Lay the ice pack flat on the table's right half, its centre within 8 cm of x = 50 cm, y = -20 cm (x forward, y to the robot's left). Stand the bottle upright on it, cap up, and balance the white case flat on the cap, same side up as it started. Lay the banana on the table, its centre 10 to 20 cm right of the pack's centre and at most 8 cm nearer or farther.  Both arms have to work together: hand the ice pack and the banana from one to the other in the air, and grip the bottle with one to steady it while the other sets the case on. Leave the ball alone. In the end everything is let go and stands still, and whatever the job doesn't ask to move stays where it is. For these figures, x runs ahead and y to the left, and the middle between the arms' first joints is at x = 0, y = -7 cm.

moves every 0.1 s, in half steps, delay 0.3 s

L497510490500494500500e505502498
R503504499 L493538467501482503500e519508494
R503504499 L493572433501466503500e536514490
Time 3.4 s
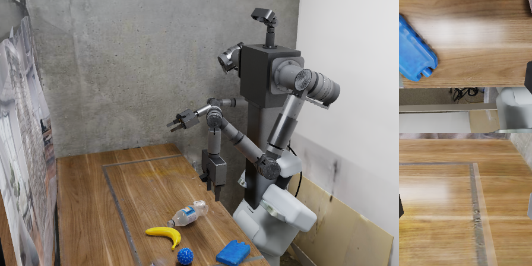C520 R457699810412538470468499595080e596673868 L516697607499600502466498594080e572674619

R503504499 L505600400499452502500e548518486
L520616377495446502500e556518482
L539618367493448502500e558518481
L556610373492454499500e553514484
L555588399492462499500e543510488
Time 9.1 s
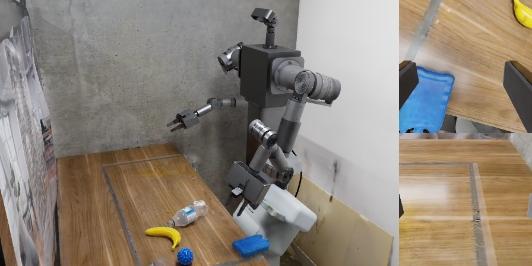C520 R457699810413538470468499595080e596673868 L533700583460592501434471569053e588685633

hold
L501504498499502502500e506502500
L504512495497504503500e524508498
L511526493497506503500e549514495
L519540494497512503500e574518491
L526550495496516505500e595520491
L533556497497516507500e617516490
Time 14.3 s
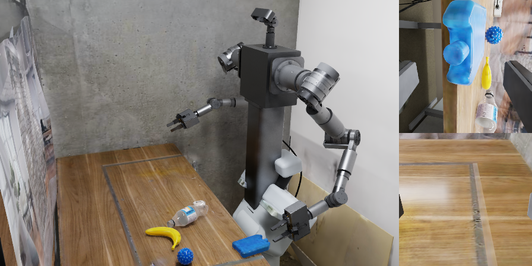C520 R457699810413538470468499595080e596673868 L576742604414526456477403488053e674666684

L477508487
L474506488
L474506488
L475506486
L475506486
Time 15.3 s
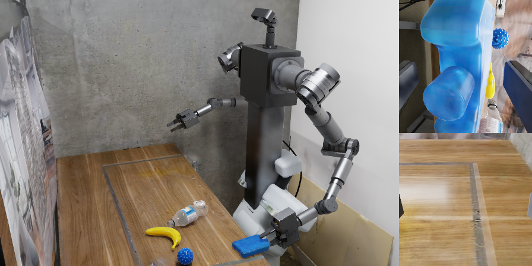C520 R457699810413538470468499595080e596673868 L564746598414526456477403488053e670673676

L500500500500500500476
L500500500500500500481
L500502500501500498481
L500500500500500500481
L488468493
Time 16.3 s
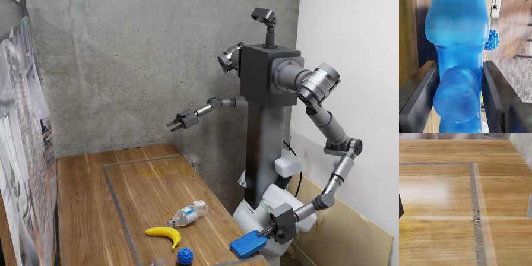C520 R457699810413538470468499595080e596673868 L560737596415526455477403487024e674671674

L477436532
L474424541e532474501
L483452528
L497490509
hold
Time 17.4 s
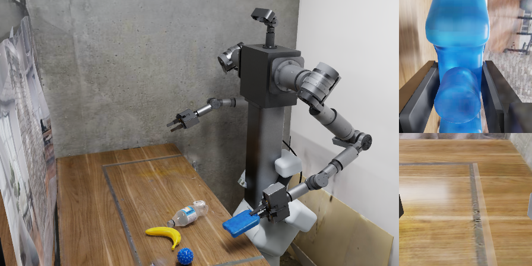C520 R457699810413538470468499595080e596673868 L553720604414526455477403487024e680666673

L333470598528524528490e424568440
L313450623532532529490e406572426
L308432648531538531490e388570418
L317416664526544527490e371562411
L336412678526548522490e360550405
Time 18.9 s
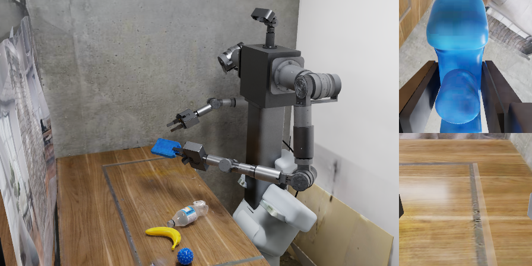C520 R457699810413538470468499595080e596673868 L471689705415499553473415456024e603687619

L499498502
hold
hold
hold
R498502493496502499500e498504493
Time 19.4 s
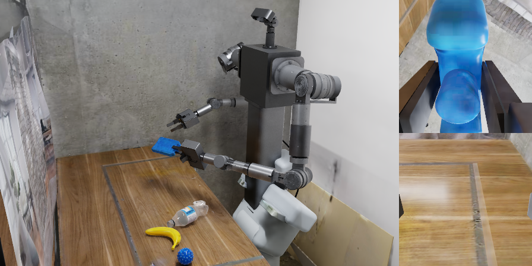C520 R457699810413538470468499595080e596673867 L470690708418501557471413459024e596684615

R498504476486504491500e494514476
R498506448473506481500e484526456
R497504422460510476500e478536434
R500496397451512471500e470542414
R504486375445512465500e463542399
R507472360440510461500e454540389
R512454347441510459500e448534382
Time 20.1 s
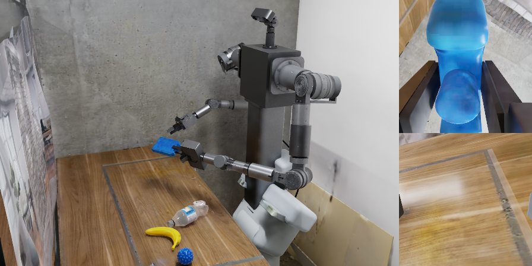C520 R458702798418545466476526593080e592679857 L470690708418501557471413459024e596684615

R520438343443506457500e445524379
R528424346446502461500e448514382
R533418361452502463500e451504392
R537418377459498466500e455498404
R534426402470496472500e461494421
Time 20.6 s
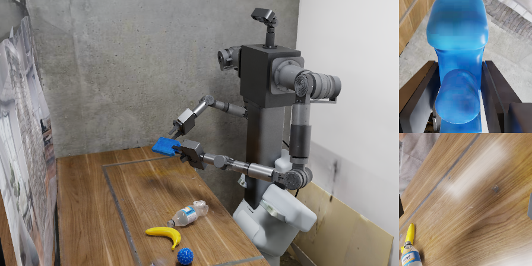C520 R464692756437553444509578563080e580687827 L470690708418501557471413459024e596684615

R527440427477496481500e471492440
R515462459486498491500e485494467
R506486485495500496500e494498487
R501494496
hold
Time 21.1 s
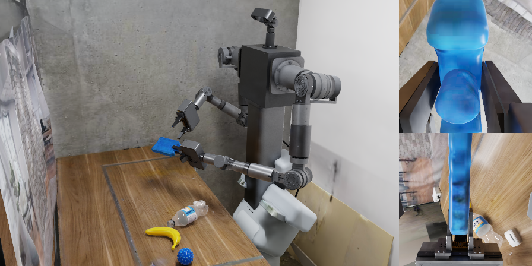C520 R472678734450550430527586542080e571687809 L470690708418501557471413459024e596684615

hold
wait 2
R493506491500500500485
R487512482500500500485
R488516481500498500495e463516531
R488514481e455520541
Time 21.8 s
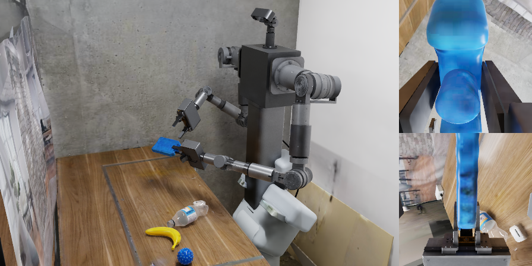C520 R473676733450550429528587541075e570687808 L470690708418501557471413459024e596684615

R485518484
R486516480
R489512483e472508517
R489512483e466510523
R485514484
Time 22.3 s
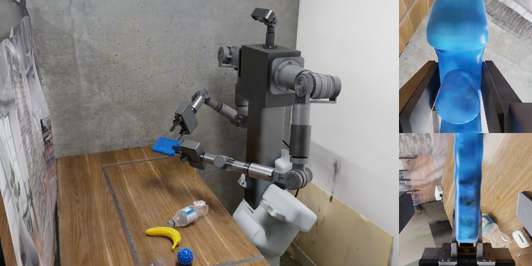C520 R469681727451550429528587541065e564689812 L470690708418501557471413459024e596684615

R486514480
R486514480
R486514480e470506512
R486514480e465506515
R489514485
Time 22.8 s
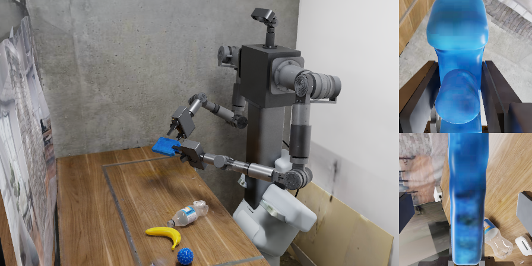C520 R466684723451550429528587541065e559690814 L470690708418501557471413459024e596684615

R495506492
hold
R500500500500500500460
R500500500500500500460
R500500500500500500465
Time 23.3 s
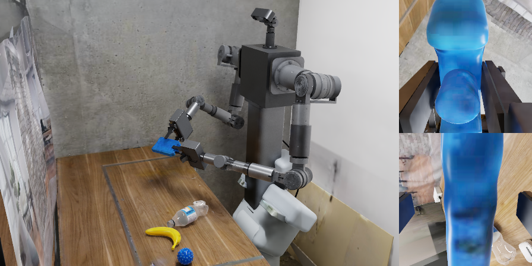C520 R463686719451550428528587541065e555691814 L470690708418501557471413459024e596684615

R500500500500500500480
R500500500500500500487
R500500500500500500487
R500500500500500500487
L500502500500500500536
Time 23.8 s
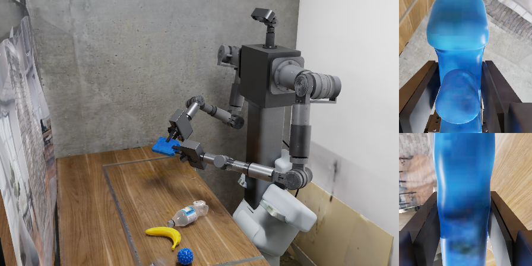C520 R463687719451550429528586541023e555691814 L470689708418501557471414459024e596684615

L500502500500500500536
L500500500500500500521
hold
hold
hold
L509500493
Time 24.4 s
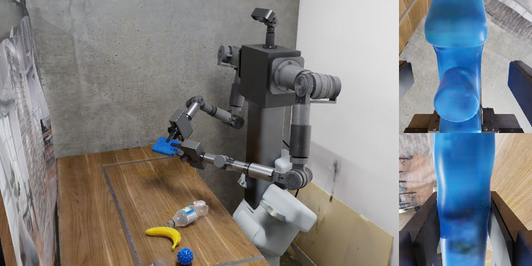C520 R463687719451550429528586542023e554691815 L470689708418500557471413459059e597684615

L520500486
Re484504513 L522502482
R499512502e487506523 L518504487
R498524506 L514502490
R502528505 L512502492
R504530508 L512502492
R504530508 L512500490
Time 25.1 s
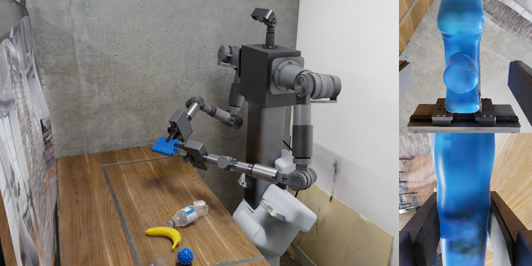C520 R463687719451550428528587541023e553691817 L474689706418500557471413459059e600684613

R502526505 L510502491
R503526503 L507498494
R505528504 L506494496
R504532506 L506492496
R502532507 L506494496
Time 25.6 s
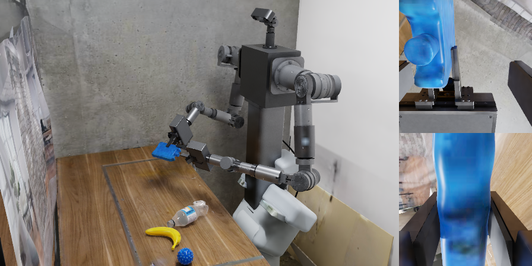C520 R463694720451550429528587541023e556692821 L477689704418500557471413459059e603683611

R504530506 L506494496
R504526506 L505494498
R502526505 L503494497
R502528505 L504494495
R504530506 L506494496
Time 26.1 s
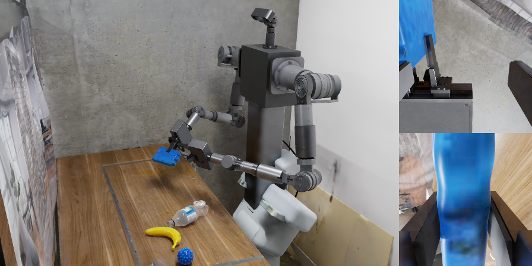C520 R463702722451550429528587541023e558692825 L479687703418500557472413459059e604683609

R504530506 L504492495
R502530505 L504492495e497492484
R502526505 L504494495
R502526505 L504494495
R502528505 L503496493
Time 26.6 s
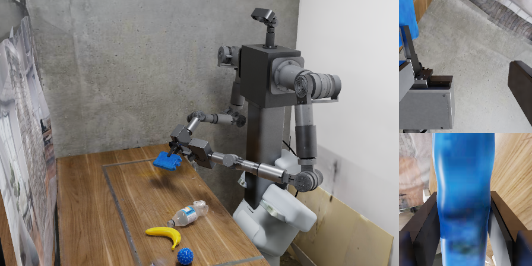C520 R464709723451550429528587541023e559692829 L480685701418500557471414459059e605682608

R504530506 L503496491e494488481
R504530506 L503496491e495488479
R504530506 L505492493
R502526505 L502496494
R502526505 L501498492497502501500
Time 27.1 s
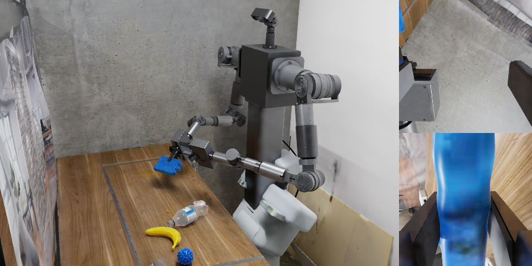C520 R464715724451550429528587541023e559692832 L481684700418500557471414458059e605681605

R502528507 L502498490
R504530508 L500498489
R504530506 L499498491497502501500
R502530505 L500500489
R502526505 L500500489
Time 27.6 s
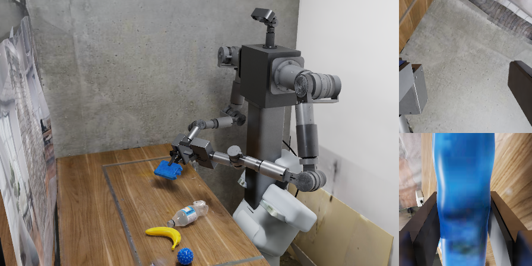C520 R464722725451550429528587541023e559693836 L481683698418501558471413460059e604679602

R502526505 L498500489498502499500
R500528504 L499500487
R503530503 L497498484497502501500
R501530503 L499500487497504501500
R501520503 L497500490
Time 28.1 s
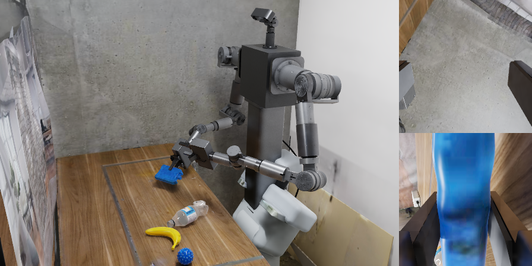C520 R465730727451550428528587541023e559693839 L481683695419501559471412462059e604676598

R501514503 L497500484497502501500
R499514502 L498500476497504503500
R500516500 L497502469495504502500
R500514500 L497502469495502502500
R502508501 L496500471495504502500
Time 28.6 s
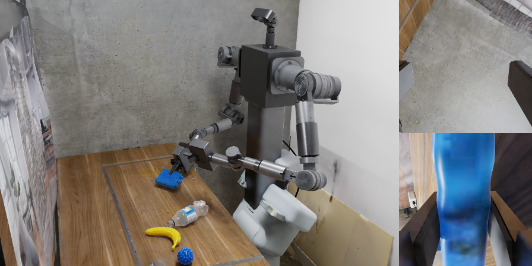C520 R465735727451550428528587541023e557693840 L481683691422501562471411465059e603673594

L496500471
R499500502501500498514 L497500469495504502500
R500500500501500498511 L498502471495504502500
R500500500500500500513 L495502468495504502500
R500500500500500500510 L496500471495504502500
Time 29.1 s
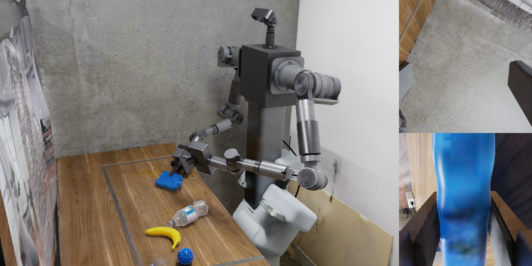C520 R465737727451550429528586542027e557693841 L481683685424502565471410469059e603669589

R500500500500500500513 L496498471
R500500500500500500510 L496500471496504500500
R500500500500500500512 L496500471495506502500
R500500500500500500510 L497500469495504502500
L497500469496502500500
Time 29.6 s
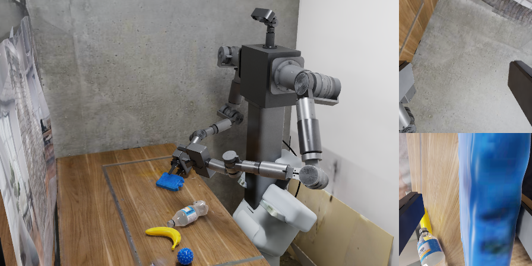C520 R465737727451550429528587542055e556693841 L480683677427504568471408474059e603664584

L496500471495504502500
R507500511 L496500471497504503500
R514500520 L496500471497502501500
R511502517 L496500482
R511502517 L496500482497502501500
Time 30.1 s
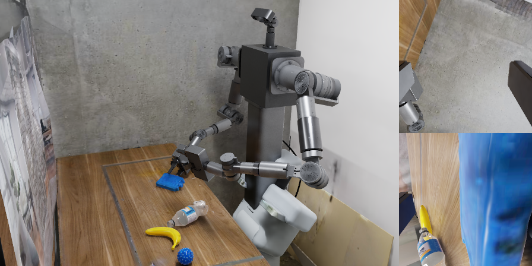C520 R465737727451550429528587541064e557693841 L480683670429505571472407478059e602660580

R514502520 L498500478495504502500
R511504515 L498500482
R511502515 L496500482497502501500
R516500521 L498500476497504501500
R511502517 L496498482
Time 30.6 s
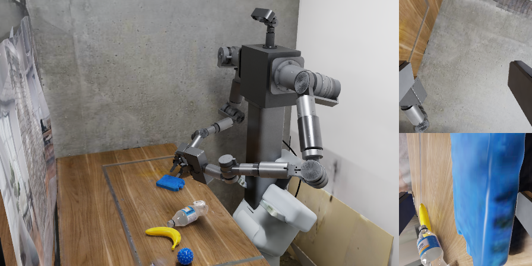C520 R468737732451550429528587541064e559692846 L479683665431506572472406481059e602658578

R514486520 L496482477497502501500
R521468529 L497466469497504503500
R525464535 L495462462495504502500
R525464537 L495462462495504502500
R523464534 L495460462494506504500
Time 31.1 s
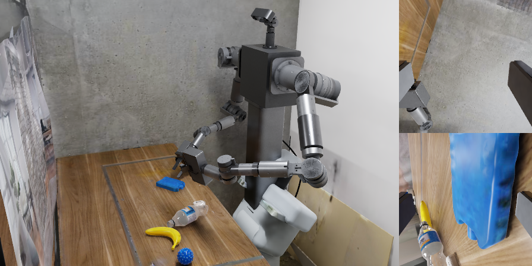C520 R471734736451550428528587541064e563691851 L479681660433507574473405484059e602654575

R523464534 L497460463495506502500
R516480521 L496476475
R505496508 L497492490
hold
hold
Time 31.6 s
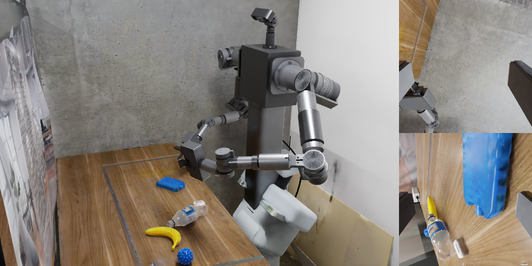C520 R478724745451549428528587541064e570688857 L478670650436508577475404489059e600645570

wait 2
Le500500500
L499502504e497502501
L500504506499504497500e494506504
L501504509500508496500e491510507
L496504511500506494500e488512510
L495510513499508491500e484516513
L495514513499510491500e481518516
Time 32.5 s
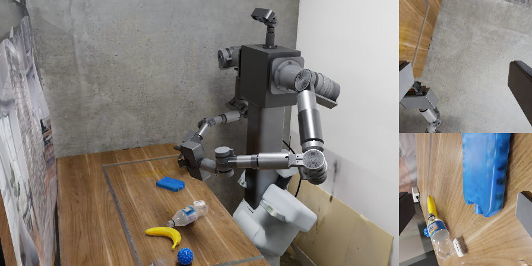C520 R478724745451550428528587541064e571688858 L478672651438510578472404490059e600645570

L492518510498508489500e480520518
L493524508495508485500e480520520
L491528507496508482500e476522523
L488534504493506478500e473524526
L486540497492502476500e472524528
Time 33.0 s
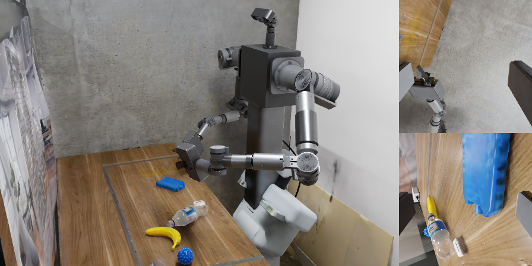C520 R478724745451550428528587541064e571688858 L477676653447518583461408495059e595649574

L486546493491500473500e472522530
L482550485488496470500e469522531
L480550480487492467500e468522533
L480554473487488465500e470522536
L482556468485484465500e469520538
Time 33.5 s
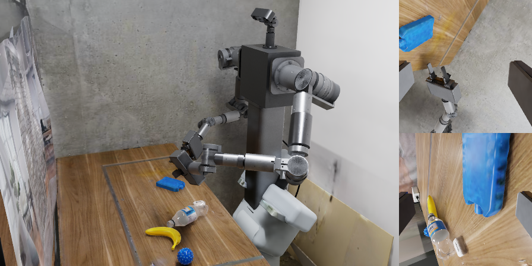C520 R478724745451550428528587541064e571688858 L475690651456540581437423504059e587656582

L482556461484478462500e469520538
L484552458486476463500e468518539
L486552452485472465500e468516539
L490548452485468465500e470514540
L495542451487466465500e470512540
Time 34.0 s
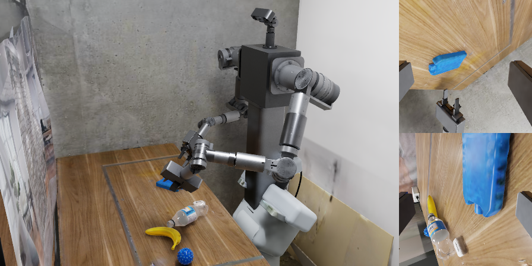C520 R478724745451550428528587541064e571688858 L471705641462563568414448500059e580660590

L499538452487466465500e468510539
L502534454487464467500e471508538
L503528456487464472500e474508535
L506524460488466474500e477506534
L510520463489466477500e478504530
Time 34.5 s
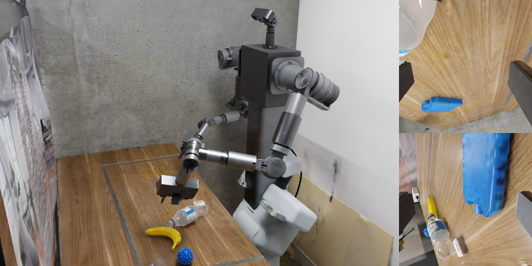C520 R478724745451550428528587541064e571688858 L471718626470584545405479475059e572664600

L512516468491470479500e481504529
L512512474492474482500e484502526
L510508480492476486500e486502520
L508506484495482490500e489502517
L506504489496488492500e491500514
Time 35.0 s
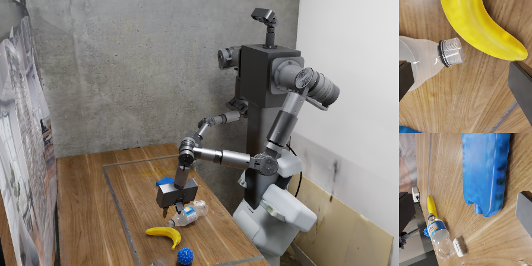C520 R478724745451550428528587541064e571688858 L474725613480595525416497445059e567665609

L504502495498492495500e495500507
Le499500502
hold
hold
hold
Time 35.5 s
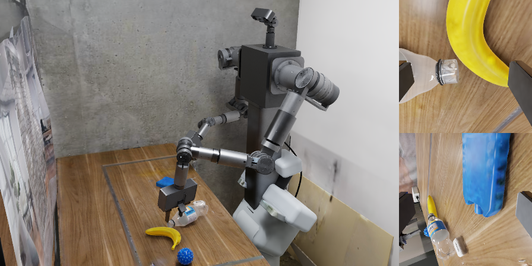C520 R478724745451550428528587541064e571688858 L476726610484597520423500437059e565666612

hold
L498512499
L499524497500502500500
L503528499500504500500
L503528499500504500500
L501528496500504500500
L501528498
L503518499500502500500
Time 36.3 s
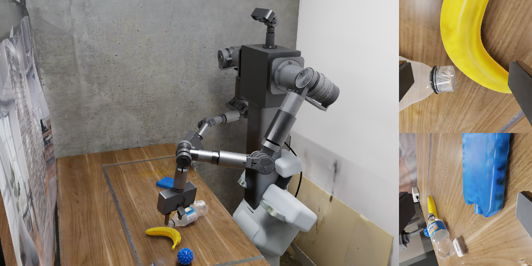C520 R478724745451550428528587541064e571688858 L475730610484597520422500438059e565666612

L503520499
L501526498500502500500
L503528499
L502522501501502498500
L502522501
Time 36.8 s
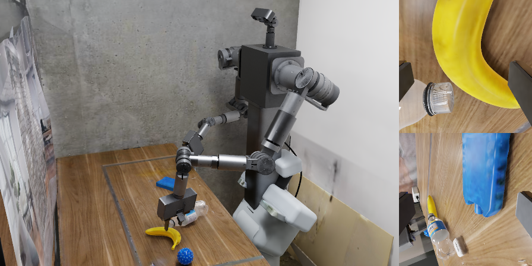C520 R478724745451550428528587541064e571688858 L475737609484597520420499440059e565666612

L502526501
L502520501
L502518501
L500518500
L500518500
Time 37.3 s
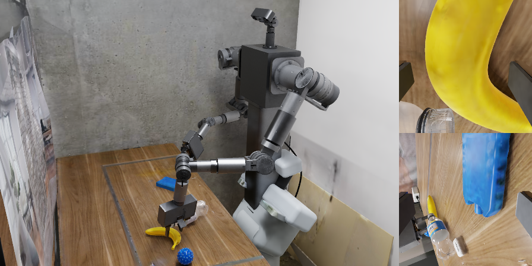C520 R478724745451550428528587541064e571688858 L476743609485597521420500440059e565666613

L502510501
hold
L500500500500500500462
L500500500500500500462
L500502500500500500481
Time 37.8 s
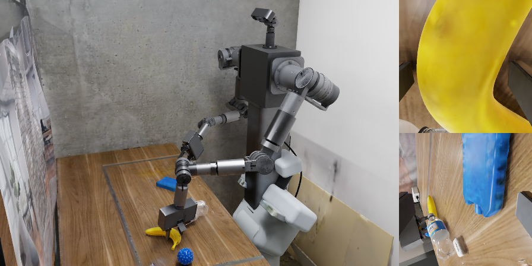C520 R478724745451550428528587541064e571688858 L476746609485597521420501440059e564666613

L500500500500500500486
L500500500500500500487
L500500500500500500487
L500454500
L499410502
L494396498
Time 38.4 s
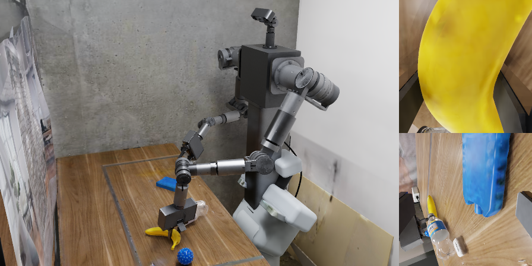C520 R478724745451550428528587541064e571688858 L476746609485597521420501440036e564666613

L495394496
L495438496
L494484498
hold
hold
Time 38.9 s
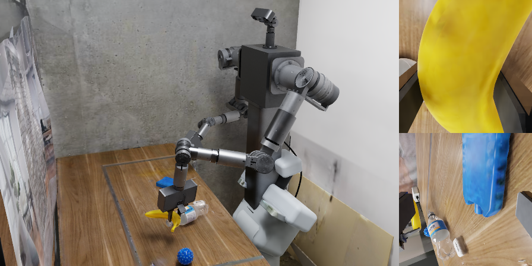C520 R478724745451550428528587541064e571688858 L475723610485597521419500441036e564664611

L500500506499504502490e501502503
L492498527497518503490e495500507
L482496555495534507490e487496512
L474492582494548511490e480496520
L472490605493560512490e475494527
L471488624493570514490e469492531
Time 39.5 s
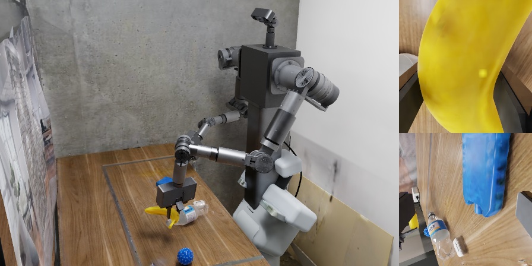C520 R478724745451550428528587541064e571688858 L475724613485597521414498449036e563664611

L475486636490576515490e468490535
L482484647489580517490e466490539
L489482650491582518490e468490539
L499482647491582518490e468488541
L505482641491580518490e470488540
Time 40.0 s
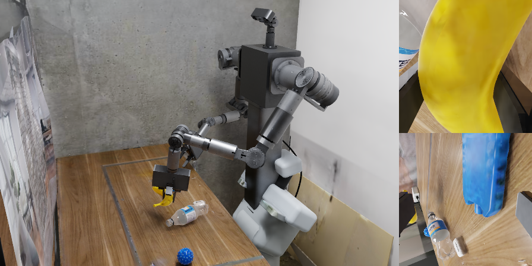C520 R478724745451550428528587541064e571688858 L468721644487597522402484511035e556662619

L510484628492572516490e473488539
L514486612493564514490e477488534
L515488591495552513490e483490528
L513492567497538509490e488494521
L509496538498522506490e491494514
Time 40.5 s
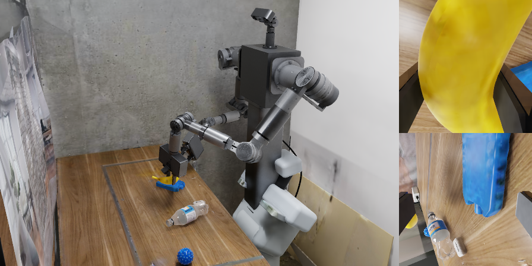C520 R478724745451550428528587541064e571688858 L469717683489596524444474579035e548659629

L503496514499508502490e496496505
hold
hold
hold
hold
